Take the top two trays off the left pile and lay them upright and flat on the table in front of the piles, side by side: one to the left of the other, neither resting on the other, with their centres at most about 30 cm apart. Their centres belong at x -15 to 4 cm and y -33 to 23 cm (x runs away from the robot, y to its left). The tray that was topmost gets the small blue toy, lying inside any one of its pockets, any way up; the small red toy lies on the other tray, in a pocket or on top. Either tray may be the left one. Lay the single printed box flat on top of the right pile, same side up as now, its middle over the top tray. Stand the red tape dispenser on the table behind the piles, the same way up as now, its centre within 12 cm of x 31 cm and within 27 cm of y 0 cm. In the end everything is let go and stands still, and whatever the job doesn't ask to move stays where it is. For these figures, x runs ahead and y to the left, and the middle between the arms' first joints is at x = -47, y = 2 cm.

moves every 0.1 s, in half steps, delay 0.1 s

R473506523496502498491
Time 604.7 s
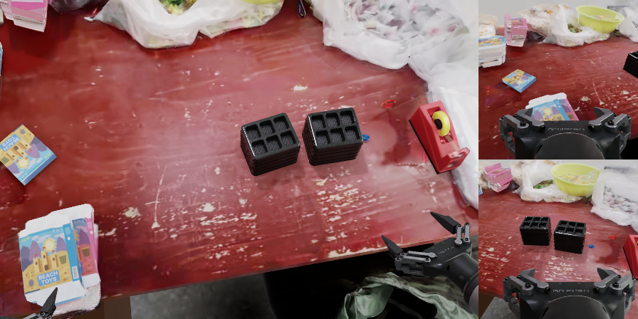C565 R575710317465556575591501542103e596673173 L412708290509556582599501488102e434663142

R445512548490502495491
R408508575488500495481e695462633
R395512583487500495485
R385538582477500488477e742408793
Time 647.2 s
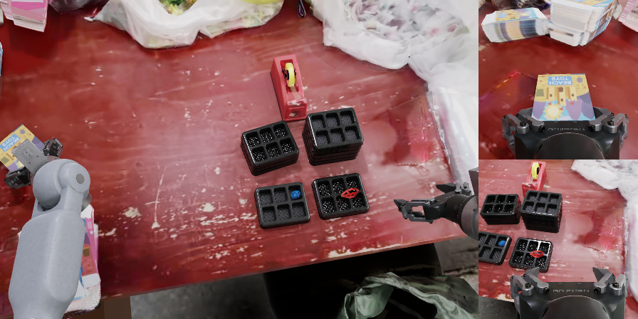C565 R587721336482582554594500533090e647608236 L376757372444565551567500574096e420699242

L498500500500500500487
L498500498500500500487
L498500498500500500487
L498500498500500500494
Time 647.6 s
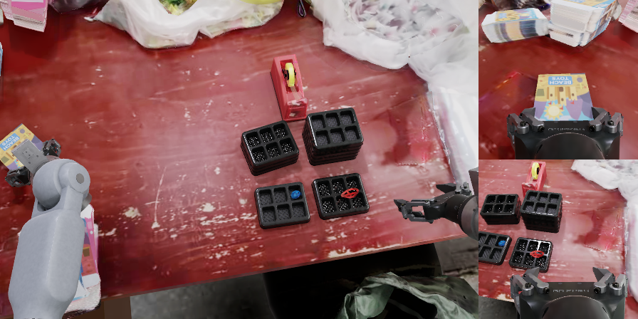C565 R587721336482582554594500533090e647608236 L376757372444565551567500574089e420699242

L498502498500500500494
L502482498500500500494
L508464499500500500504
L512440503
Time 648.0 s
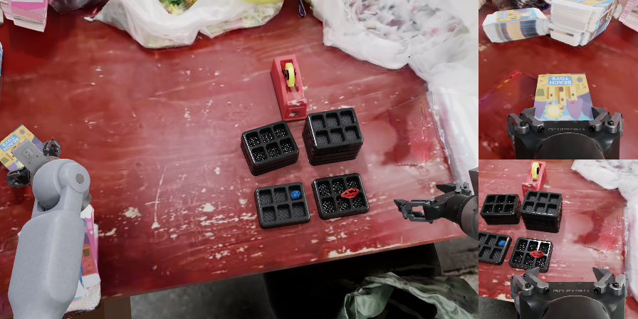C565 R587721336482582554594500533090e647608236 L376756372444565551567501574089e420699242

L516432504
L510454505e486494502
L506482505e486494502
L498496502
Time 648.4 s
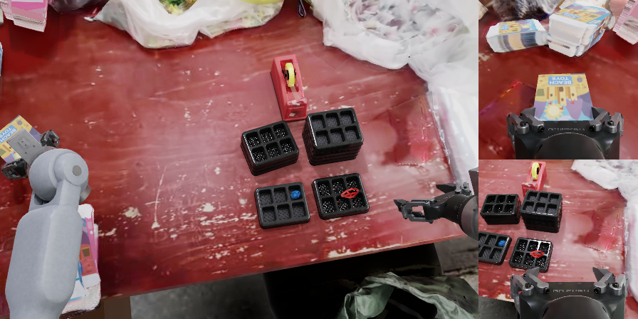C565 R587721336482582554594500533090e647608236 L378746372444565551567500574089e419698242

hold
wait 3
L538492502500510500500
L574484504500520500500
L614480506500532500500
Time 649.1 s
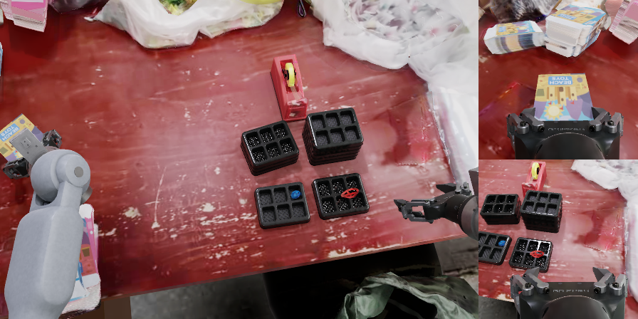C565 R587721336482582554594500533090e647608236 L382745372446565553570500571089e418698241

L632474508500536500500e481498474
L642474507502538500500e476494481
L640472507502538500500
L642478505500538500500
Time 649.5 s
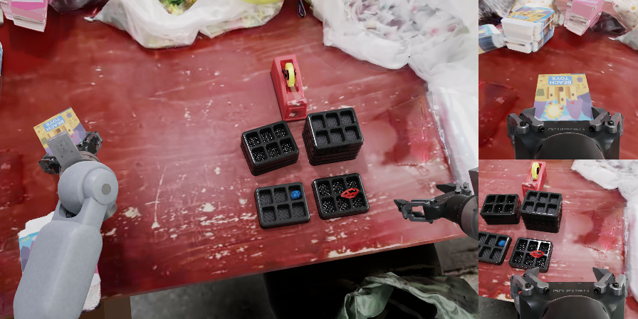C565 R587721336482582554594500533090e647608236 L408741374460565565586501552089e416698237

L640476507500538500500
L640476507502538500500e474482515
L640474507502538500500e471478525
L638476507502538500500
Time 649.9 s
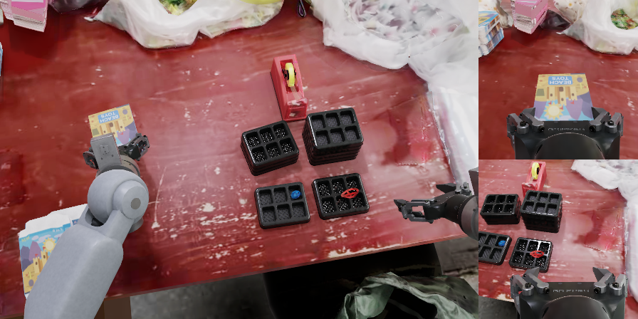C565 R587721336482582554594500533090e647608236 L436738375479565573596500527089e414697238

L642480507500538500500
L640480507500538500500
L642478507502538500500e494476552
L640482505502536500500e494472560
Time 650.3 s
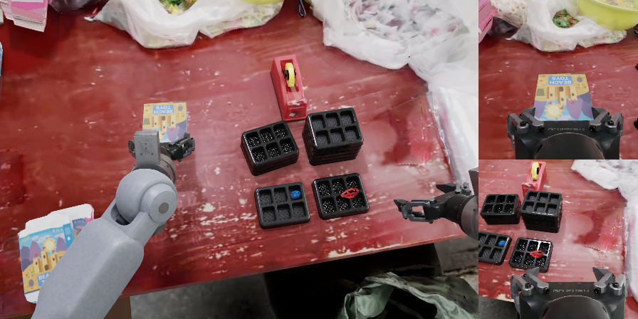C565 R587721336482582554594500533090e647608236 L465734376499565576600500501089e413694245

L636484504500536500500
L636488504498536500500
L638488505500538500500
L636490504500538500500e518466572
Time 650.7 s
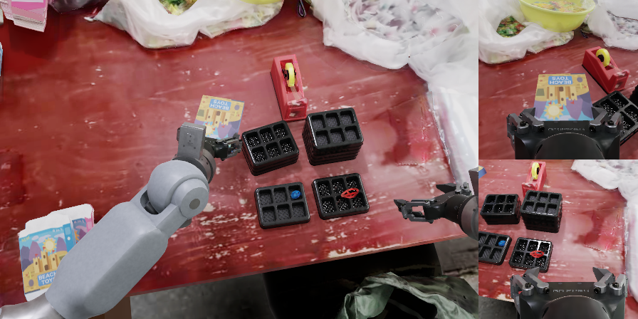C565 R587721336482582554594500533090e647608236 L493730377520565574597500475089e415690256

L634492506500536502500e522458577
L634492508502536502500
L636496506500536502500
L630504506500534502500
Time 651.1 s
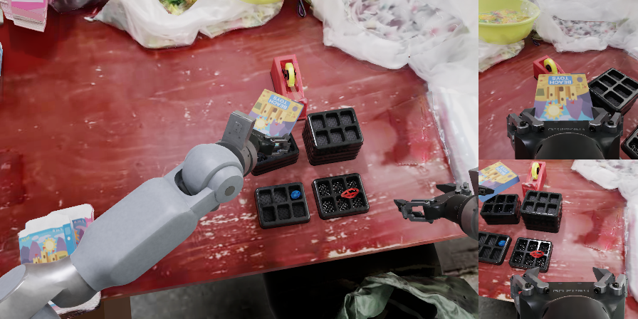C565 R587721336482582554594500533090e647608236 L522728377539564566586500450089e421682271

L630504508500534500500e556446576
L620520507500534502500e557442572
L605528511502532504500
L557542508500518502500
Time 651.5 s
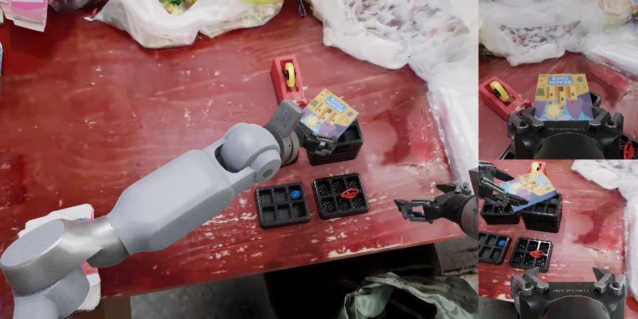C565 R587721336482582554594500533090e647608236 L549729378555564554571500429089e432674284

L513546507498506502500
L493534505500500502514e503486510
L502512500500500502514e501484510
L502500500500500502511
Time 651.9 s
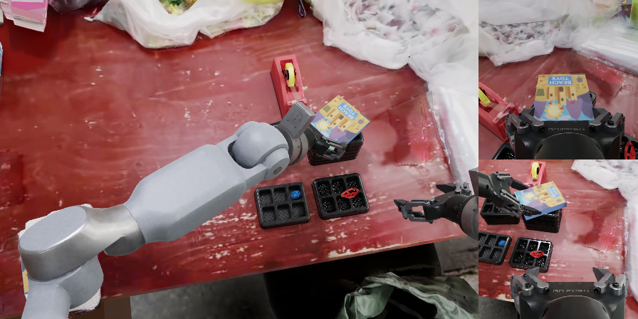C565 R587721336482582554594500533090e647608236 L554736378557565551567500425095e438670288

hold
hold
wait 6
L494486495
L489474491
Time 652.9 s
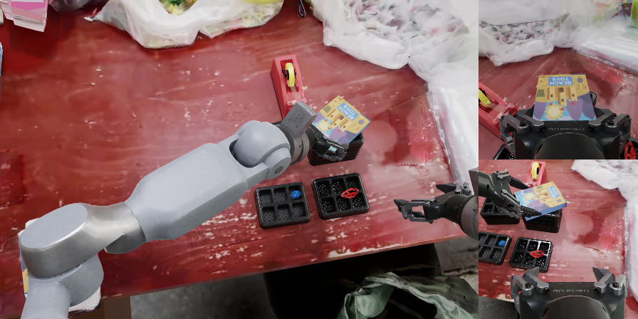C565 R587721336482582554594500533090e647608236 L554735378556565551567500426102e437669288

L485458486
L484448484e458462514
L475428473e442450512
L463416466
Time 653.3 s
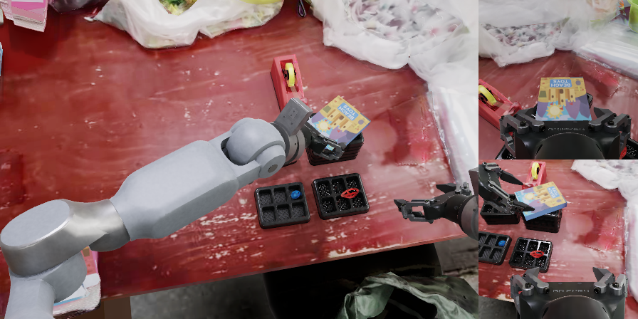C565 R587721336482582554594500533090e647608236 L550727376556565551568499426102e431666289

L468424460
L476432465
L488460479e467466505
L499482492e485472508
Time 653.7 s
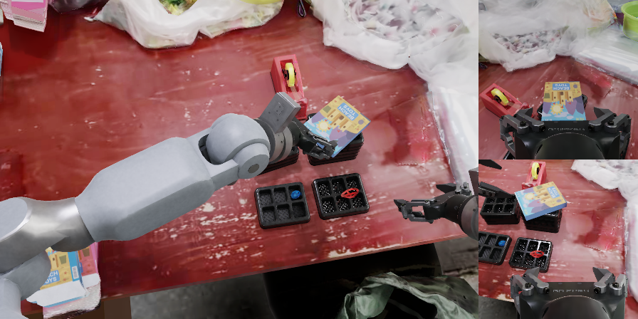C565 R587721336482582554594500533090e647608236 L543715370556565551567500426102e421661288

hold
hold
hold
hold
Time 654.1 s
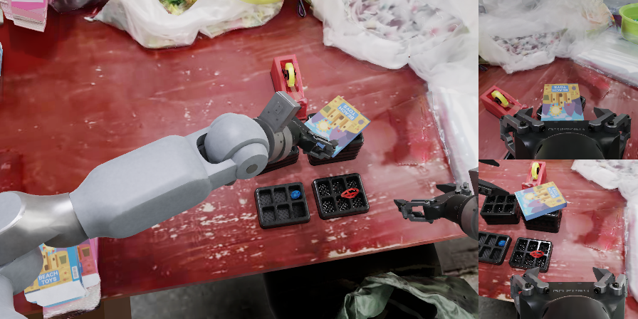C565 R587721336482582554594500533090e647608236 L543713369557565551567500426102e420658289

hold
hold
hold
hold
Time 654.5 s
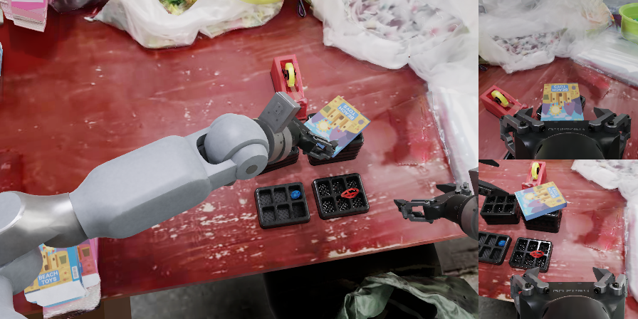C565 R587721336482582554594500533090e647608236 L543713369557565551567500426102e419658289

hold
hold
hold
hold
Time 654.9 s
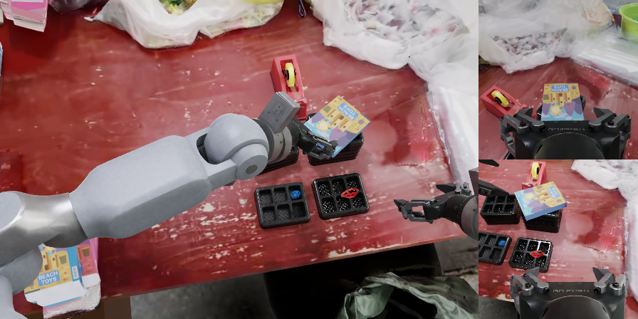C565 R587721336482582554594500533090e647608236 L543713369557565551567500426102e419658289

hold
hold
hold
hold
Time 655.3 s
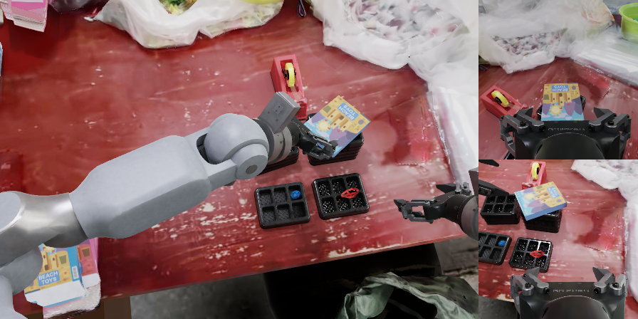C565 R587721336482582554594500533090e647608236 L543713369557565551567500426102e419658289

done
